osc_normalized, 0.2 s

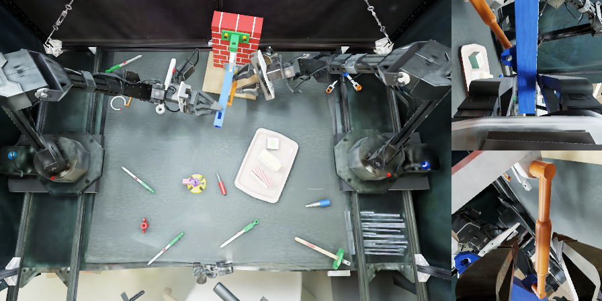R 225 -48 113, -6 90 -43, -48 -40 -78, 31. L 125 -2 162, -21 -98 -2, -7 -1 100, 22. Camera -165 -10 877, 23 -1 -97, -1 -100 1

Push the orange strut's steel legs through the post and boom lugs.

[0.001, 0.000, -0.003, 0.000, 0.000, 0.000, -0.06, 0.000, 0.000, 0.000, 0.000, 0.000, 0.000, 1.00]
